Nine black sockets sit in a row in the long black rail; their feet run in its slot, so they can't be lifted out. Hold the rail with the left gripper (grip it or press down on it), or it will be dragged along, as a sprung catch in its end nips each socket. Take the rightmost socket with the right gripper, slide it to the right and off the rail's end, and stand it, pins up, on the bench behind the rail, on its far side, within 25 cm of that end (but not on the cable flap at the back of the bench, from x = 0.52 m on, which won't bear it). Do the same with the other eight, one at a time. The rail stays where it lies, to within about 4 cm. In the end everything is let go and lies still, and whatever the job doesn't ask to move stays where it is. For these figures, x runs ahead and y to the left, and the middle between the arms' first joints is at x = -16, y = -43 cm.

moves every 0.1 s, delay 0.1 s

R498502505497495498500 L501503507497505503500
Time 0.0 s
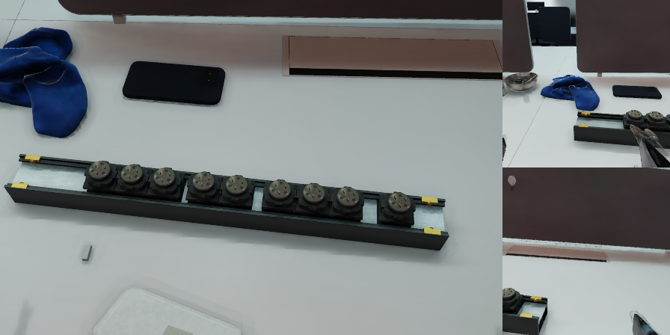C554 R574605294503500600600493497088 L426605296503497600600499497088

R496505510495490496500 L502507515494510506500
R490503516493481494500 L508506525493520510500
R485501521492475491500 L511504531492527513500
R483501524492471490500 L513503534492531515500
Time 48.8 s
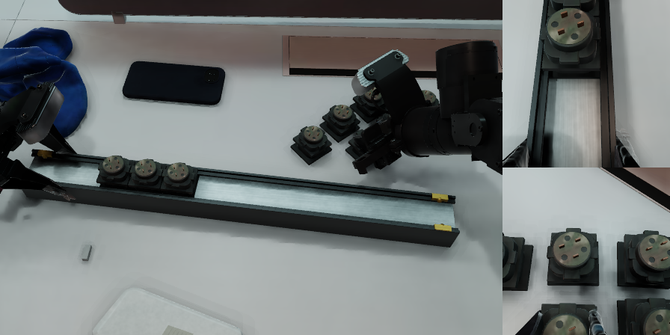C554 R541639367457572554579501562032 L441640349570571489487498401054

R499502501
hold
hold
hold
hold
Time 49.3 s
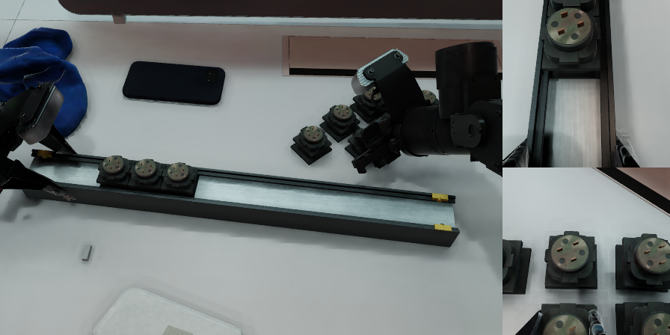C554 R541639368457571555579500562032 L441640349570571490487498401054

hold
hold
hold
R500501499499500500518
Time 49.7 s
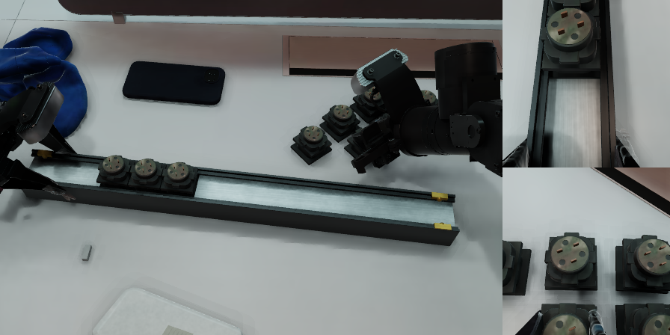C554 R541639368457571555579500562032 L441640350570571490487498401054

R501501499499500500518 L499500500
R501500499499500500512
hold
R502486499
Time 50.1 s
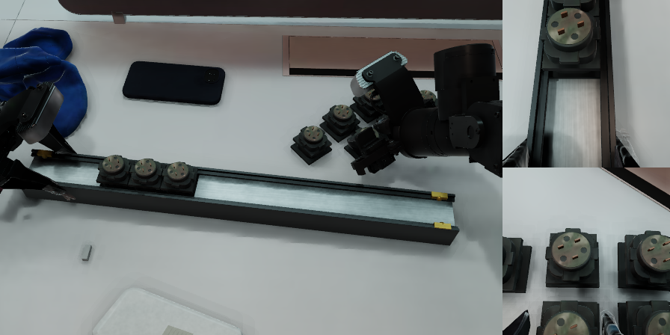C554 R541640367457572554579501562049 L441640350570571490487498401054

R504474497
R489464489501493500500
R473459484502487500500
R452474477501479500500
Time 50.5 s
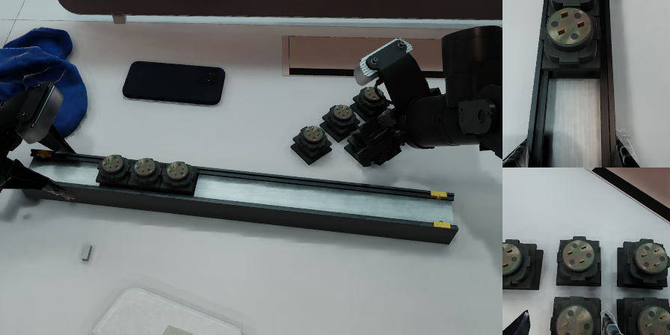C554 R540632365455572552577501564049 L440640350570571490488498401054

R439489475501474501500
R435498474500472501506
R436500475500472500506
R437500474500473500505
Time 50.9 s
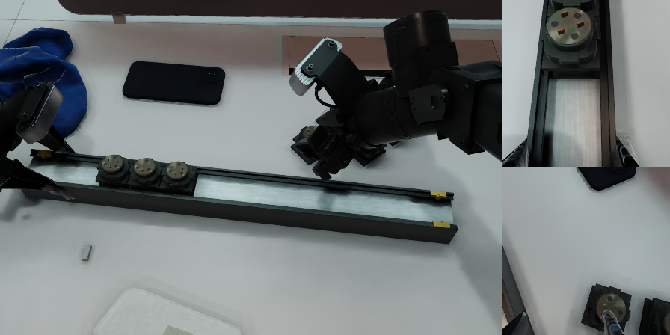C554 R517628357440572536553501585053 L440640350570571490488498401054

R437500474500473500500
R439502477500475501500
R441504478500477501500
R450508486499485500500
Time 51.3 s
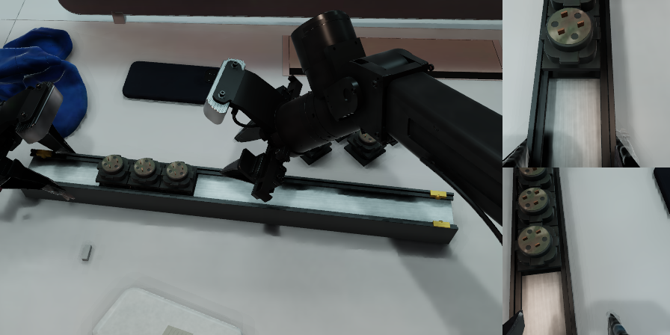C554 R492628349432571516523500597056 L440640350570571490488498401054

R457512494499492500500
R472510499499497500500
R483507501
R494501502
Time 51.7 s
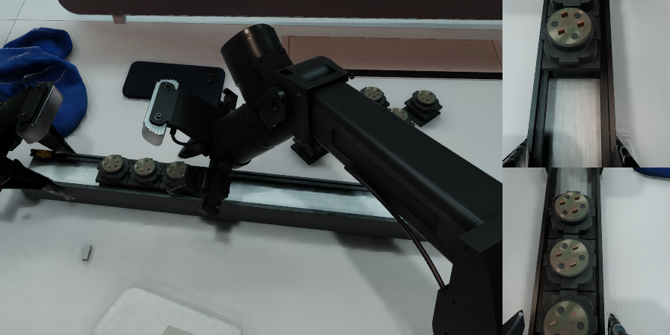C554 R477633346431572508512501599056 L440640350570571490488498401054

R498499501
hold
hold
R500498499500500500462
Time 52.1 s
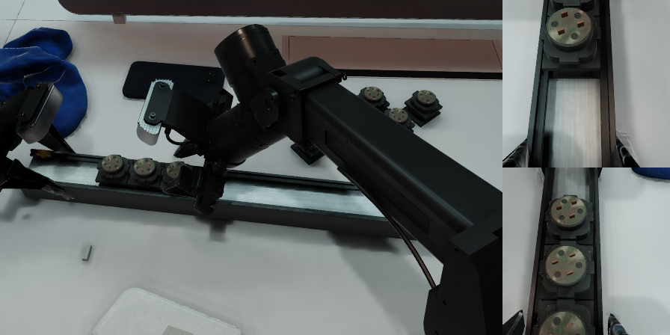C554 R476633346431572508512501599056 L440640350570571490488498401054

R500498498500500500462
R500498498500500500476
R500499499500500500485
R514499497500500500485
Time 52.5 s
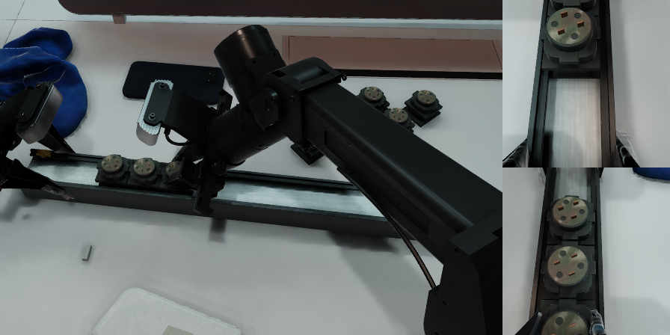C554 R476633346431572508512501599033 L440640350570571490488498401054

R527499494500500500485
R546499492
R558499490
R563499488
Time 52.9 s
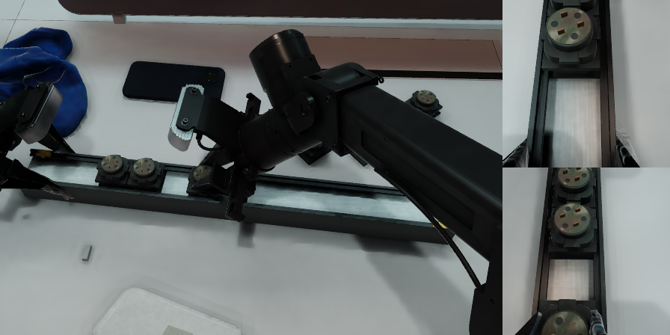C554 R488633344431572508513501599033 L440640350570571490487498401054

R562499488
R561498488
R562498487
R562498486
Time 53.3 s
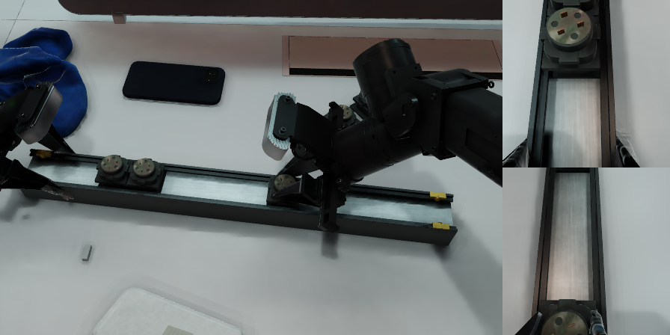C554 R513633341431572509514502599033 L440640350569571490487499401054

R561498485501497502490
R560498485501497502490 L501502501
R559498485500497502490 L501504501
R553497486500497502490 L501505501
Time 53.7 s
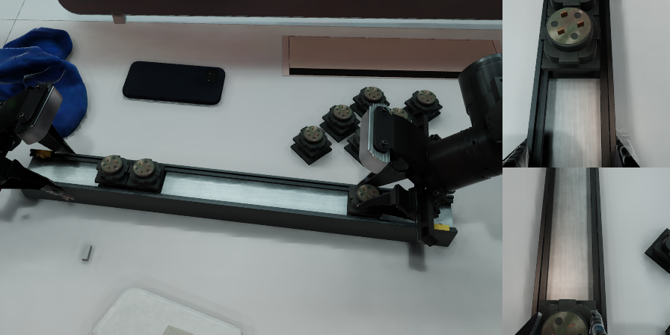C554 R538634337431572509514501599033 L440640350569571490487499401054

R546497486500497502490 L501506501
R540497488500498502490 L501505501
R537498489500498503490 L501504501
R538499489 L501501500
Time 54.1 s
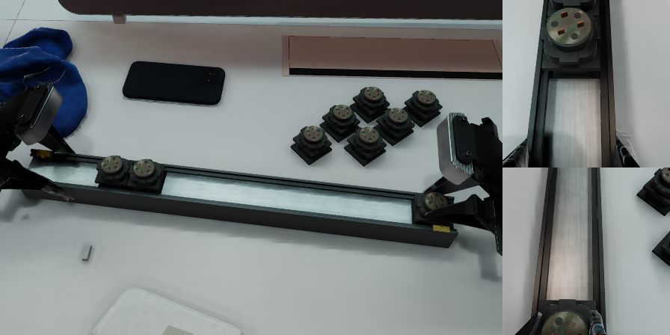C554 R556633334430571509513499599033 L441640350570571490486499401054

R548499490 L497499501
R549495502500506497490 L491499501500498502490
R542488513499510497490 L490500501500498502490
R500482526500518501490 L493500501
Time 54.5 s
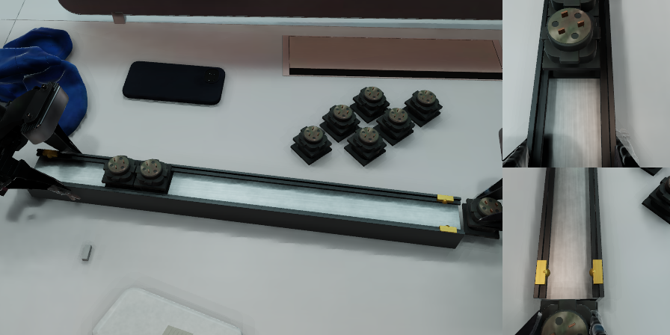C554 R573632334431571513517499599033 L442640350570570490487499401054

R469486531498524503490 L496499500
R446489534499528503490 L496499500
R441492534501530502490 L497500500
R440495532500531501490 L497499500
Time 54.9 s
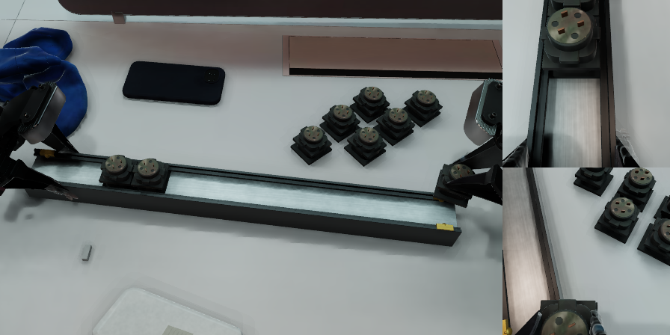C554 R560629344437572530543501590033 L441640350570571490487499401054

R441494533501531502490 L497499500
R445500532501529502490
R449507530501526502490
R467519521501518501490
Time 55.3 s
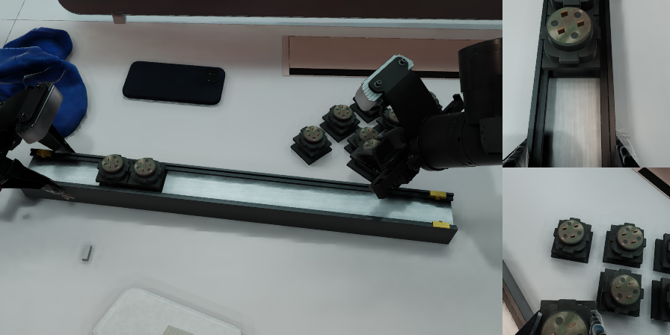C554 R536629354451572549571500571033 L440640350569571490487499401054

R483526514501510501490
R498521509501505501490
R501515506
R501505504
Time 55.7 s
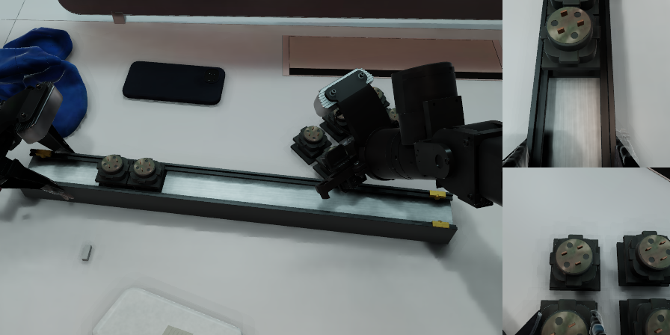C554 R529639357457573553578501562033 L440640350569572490487498401054

R500501503
R501499502
R501499502
R501499502
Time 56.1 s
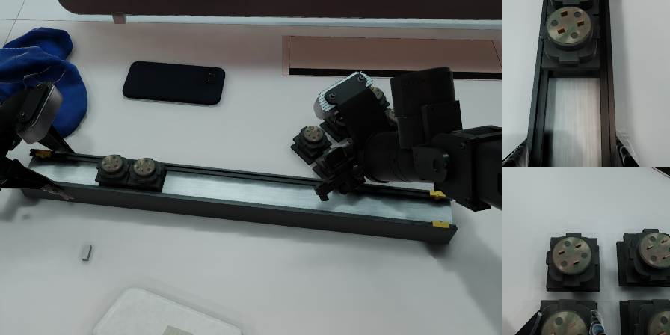C554 R529639358457572554579501562033 L440640350569572490487498401054

R501499502
R500499502
hold
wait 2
R500500500501500500517
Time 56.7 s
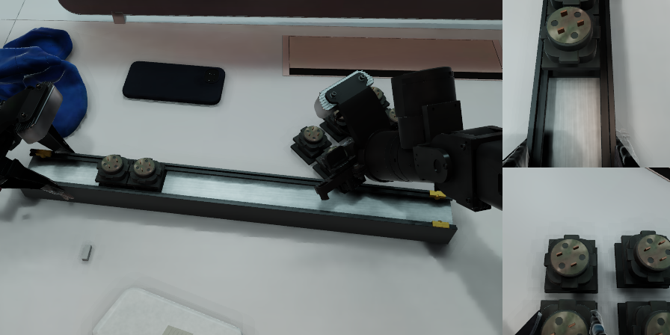C554 R529639358457572555579500562033 L440640350569572490487498401054

R500500500500500500517
R500500500500500500513
hold
R502486497
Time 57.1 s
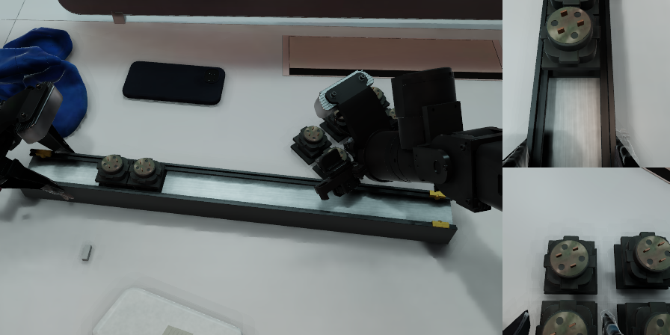C554 R529639358457571555579500562049 L440640350569572490487498401054

R504472494
R483464490501491500500
R461465487501481501500
R437483481500472501500
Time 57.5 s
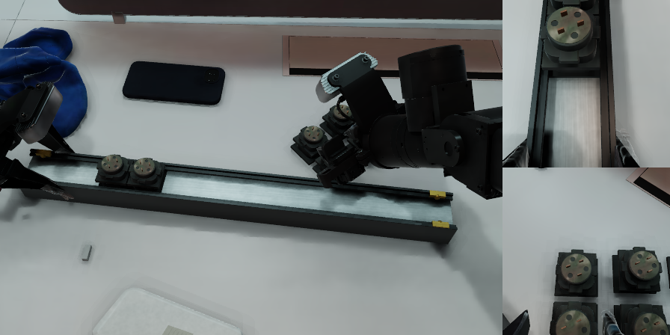C554 R526630357454571553576500566049 L440640350569572490487498401054

R428496480499469501500
R427506480499468500507
R428504480499467500507
R429502482500469501505
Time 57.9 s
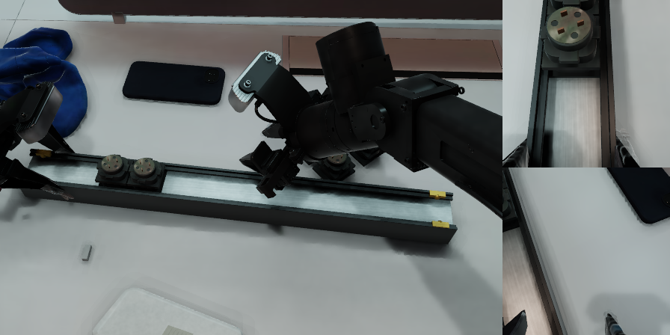C554 R499627351436570532545501589054 L440640350569572490487498401054

R430504482500470501500
R440511486499479501500
R450516491498488500500
R467514497498495500500
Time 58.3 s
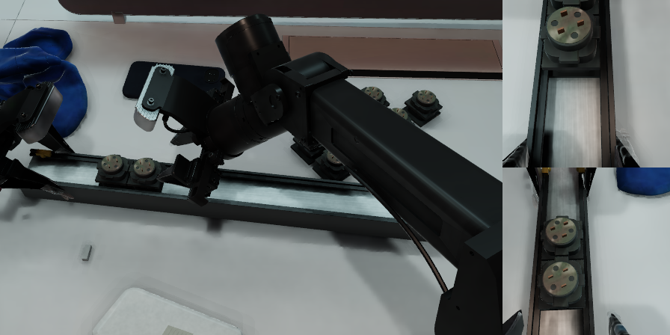C554 R473629348428569511515500599057 L440640350569572490487498401054

R479510498
R492503500
hold
hold
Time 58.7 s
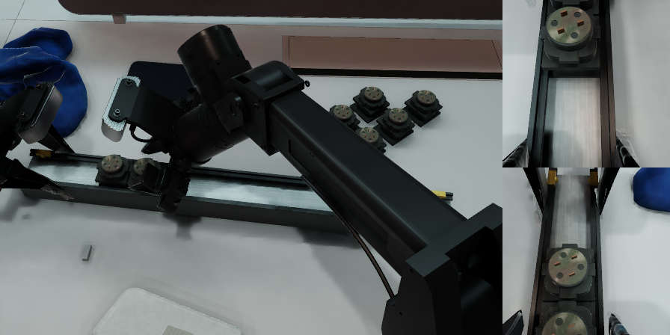C554 R465633348428569509512501599057 L440640350569572490487498401054

hold
hold
R500500498500500500460
R500501498500500500460
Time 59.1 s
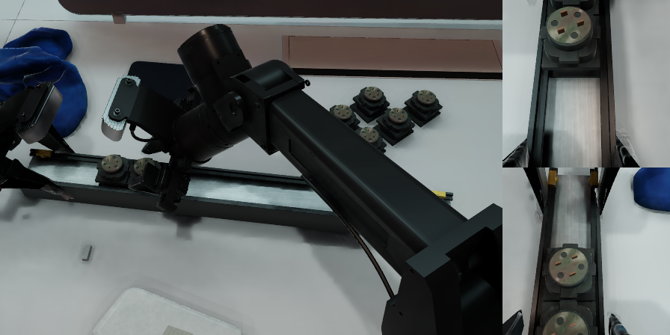C554 R465633347428569508512501599050 L440640350569572490487498401054

R500499499500500500475
R500498499500499500486
R513498497500499500486
R526499495501500500486
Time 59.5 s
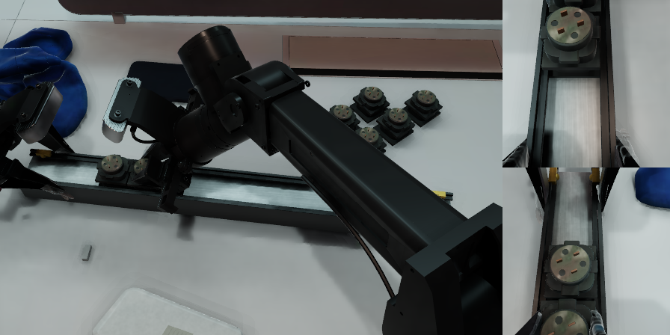C554 R466633347428569508512501599033 L440640350569572490487498401054

R546499492
R557499491
R561498490
R562498489500498502490
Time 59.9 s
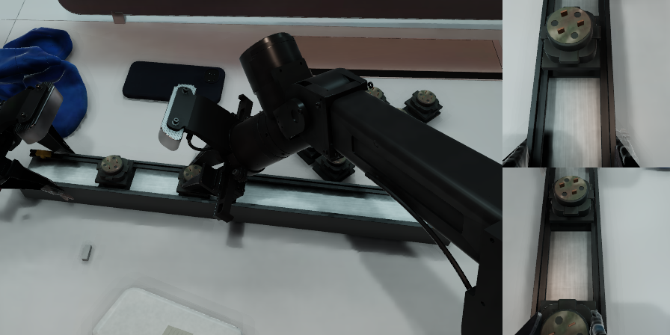C554 R485634344429570509514501599033 L440640349569572490487498401054

R561498488501497502490
R561498488501497502490
R560498488501497502490
R561499487
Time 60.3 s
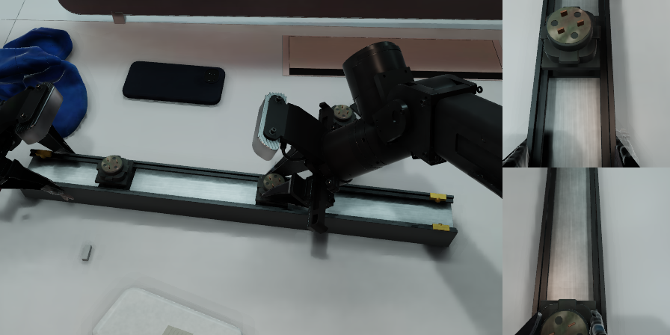C554 R510633341429570509514501599033 L440640350569572490487499401054

R561499486500497502490
R561498485500497502490
R560499485500497502490 L501503500
R559499485500497502490 L501506500
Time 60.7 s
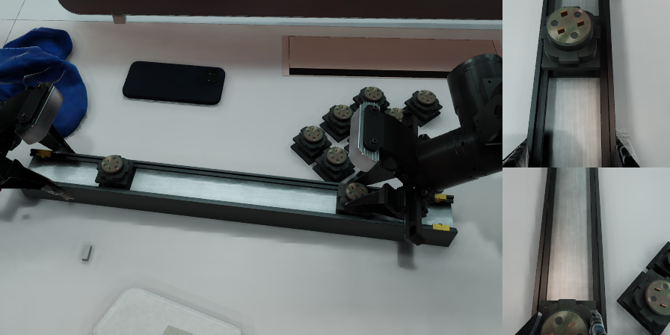C554 R535633338429570510514501599033 L440640350569572490487499401054

R551499486500498502490 L500506501
R543498486499498503490 L499506501
R538498488499498503490 L499504500
R537498488499498503490 L499503500
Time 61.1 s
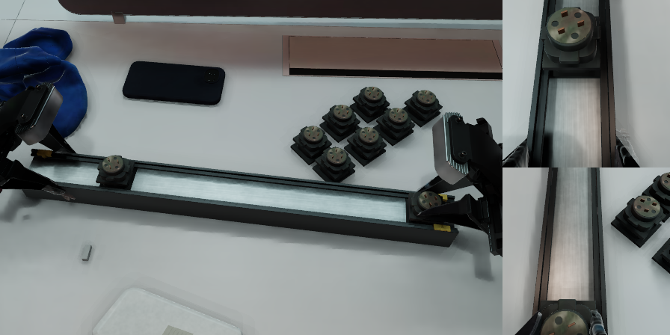C554 R555633335429570510513499599033 L441640350570571490487500401054

R542500488 L497501500
R549502490 L490500501499498503490
R546496507500508497490 L483502501499497505490
R542488522499516496490 L474506502500497507490
